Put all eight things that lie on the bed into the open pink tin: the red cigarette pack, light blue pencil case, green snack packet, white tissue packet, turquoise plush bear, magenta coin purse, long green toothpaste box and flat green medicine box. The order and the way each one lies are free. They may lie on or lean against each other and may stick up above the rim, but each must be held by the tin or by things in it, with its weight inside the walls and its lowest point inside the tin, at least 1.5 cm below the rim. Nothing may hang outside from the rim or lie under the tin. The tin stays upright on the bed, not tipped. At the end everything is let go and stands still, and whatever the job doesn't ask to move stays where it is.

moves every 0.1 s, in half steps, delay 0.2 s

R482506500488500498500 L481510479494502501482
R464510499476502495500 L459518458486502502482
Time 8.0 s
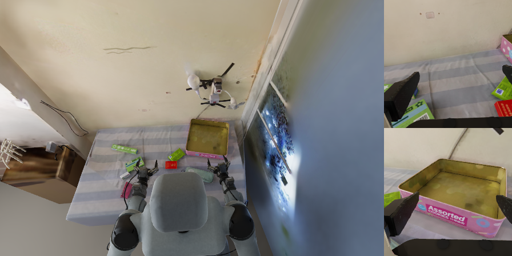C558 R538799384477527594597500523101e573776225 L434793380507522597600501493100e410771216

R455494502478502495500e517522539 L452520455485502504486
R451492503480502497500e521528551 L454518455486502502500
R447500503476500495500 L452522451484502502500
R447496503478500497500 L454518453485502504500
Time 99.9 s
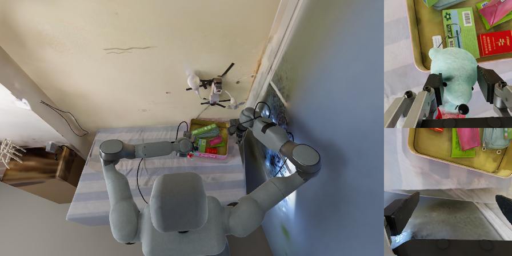C558 R572790414498598521489479597100e618689324 L509808405521591535597485479037e409716350

L524498546499496496490
L531500555497496494490
L537496568499494494490
L520498545501494496490
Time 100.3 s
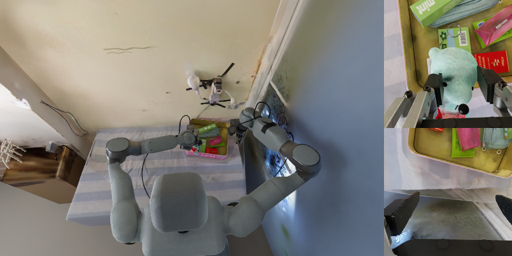C558 R572790414498598521489479597100e618689324 L515807415523591534597482482037e415718352

L519506539499496496490e525522506
L524516544499496496490e535526507
L521540537
L509560519
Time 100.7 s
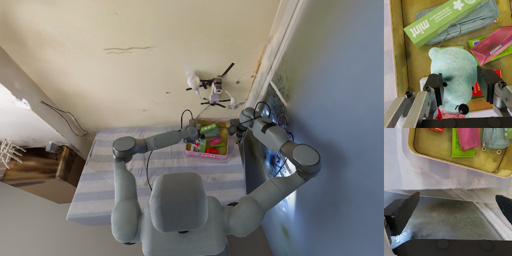C558 R572790414498598521489479597100e618689324 L520809424525590535597479484037e422721354

L497566504
L498556500
L500538500
L500528500
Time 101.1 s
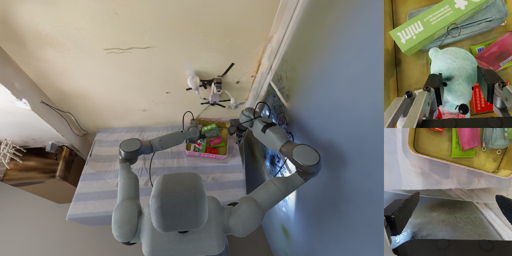C558 R572790414498598521489479597100e618689324 L521819425525590535597479485037e425726354

L500514502500500500531
L500506500500500500531
L500502500500500500527
L500502500500500500509
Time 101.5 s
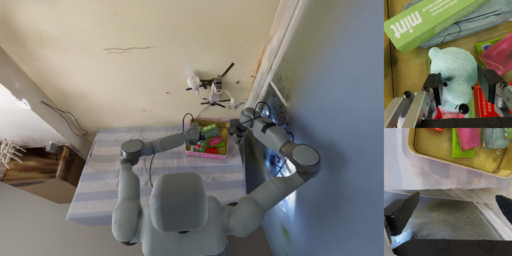C558 R572790414498598521489479597100e618689324 L520822425525591535597479485058e426728354

hold
hold
hold
hold
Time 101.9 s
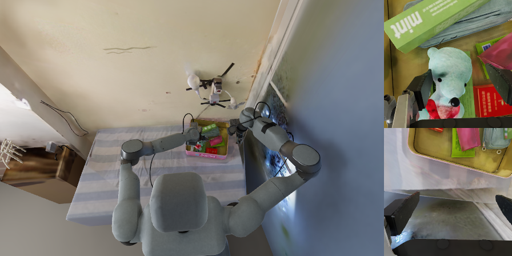C558 R572790414498598521489479597100e618689324 L520823425525591534597479485067e426727354

L502480500
L502462500
L502428502
L499410504
L500410500500500498523
L497422494500500498523
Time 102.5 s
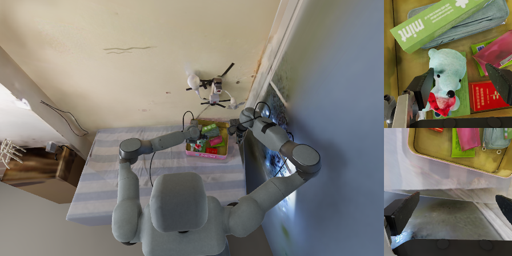C558 R572790414498598521489479597100e618689324 L520812425524591534597480485067e424723354

L489432478502502500517
L484432468502502500505
L482434453e455486488
L477436446e450492485
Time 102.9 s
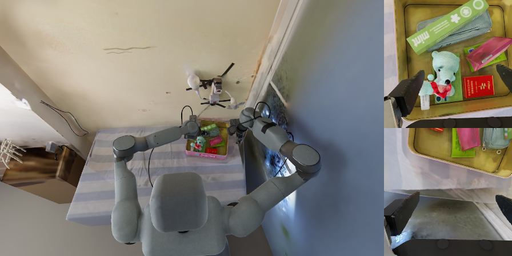C558 R572790414498598521489479597100e618689324 L518798421525591534597479485090e419717354

L489462462
L500486486
hold
hold
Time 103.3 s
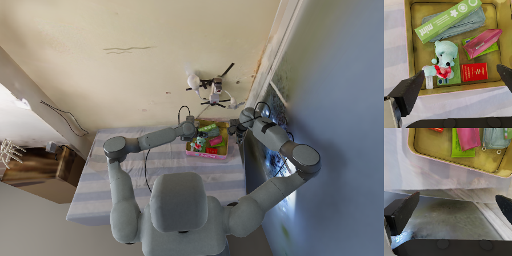C558 R572790414498598521489479597100e618689324 L515790414525590534597479485090e413715352

hold
hold
hold
hold
